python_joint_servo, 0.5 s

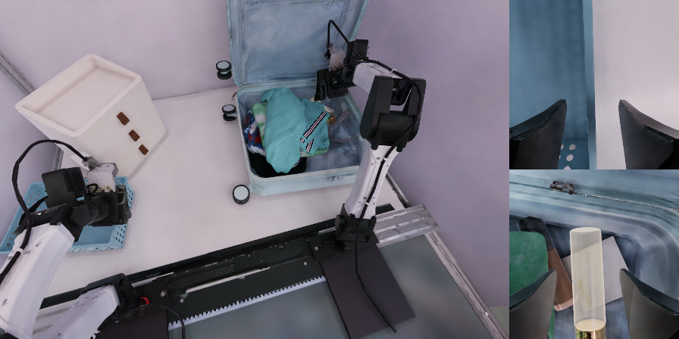R joints -21 120 95 -24 -19 -16, 513 -450 106, 71 9 -70, 7 -100 -6, 57. L joints 3 58 34 -33 6 14, 232 307 81, 56 -9 -82, -21 -98 -4, 45. Camera -116 3 720, 51 -15 -85, -27 -96 0
right.servo_j([-0.369, 2.092, 1.662, -0.419, -0.337, -0.277])
right.gripper.move(0.057)
left.servo_j([0.058, 1.009, 0.586, -0.568, 0.109, 0.244])
left.gripper.move(0.045)

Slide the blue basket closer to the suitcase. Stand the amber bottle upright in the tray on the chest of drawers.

right.servo_j([-0.375, 2.168, 1.621, -0.289, -0.410, -0.297])
right.gripper.move(0.058)
left.servo_j([0.054, 1.039, 0.519, -0.444, 0.086, 0.221])
left.gripper.move(0.040)
